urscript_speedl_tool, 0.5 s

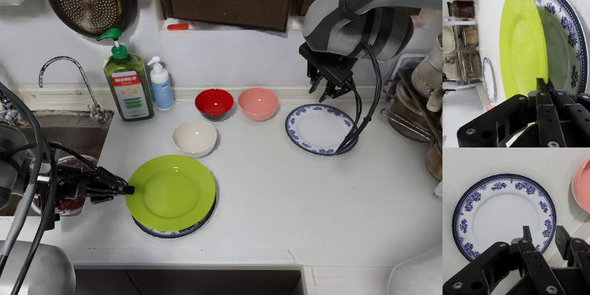R 250 552 656, -14 98 17, -62 -22 76, 32. L -238 656 424, 92 38 7, -38 92 -3, 2. Camera 722, -1 76 65, 100 2 0

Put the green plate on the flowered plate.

speedl(in_tool([0.000, 0.000, 0.000, 0.00, 0.00, 0.00]), a=5) # right
rq_move(162) # right
speedl(in_tool([-0.006, 0.049, 0.017, -0.04, -0.01, -0.01]), a=5) # left
rq_move(250) # left
